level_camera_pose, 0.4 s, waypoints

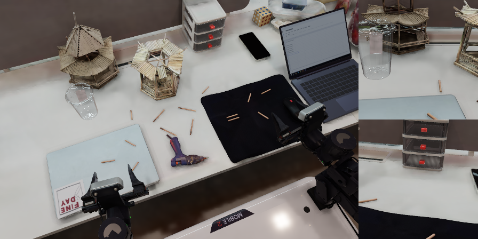R 328 706 471, -47 3 88, 88 -5 47, 88. L -178 707 269, -25 5 97, 96 -6 26, 88. Camera 872, 0 85 53, 100 0 0
R582676368453503588588495547088 L456677317475505597596494526088

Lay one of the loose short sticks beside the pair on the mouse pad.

R582679369452512587587494549074 L461679323471511595595489531073
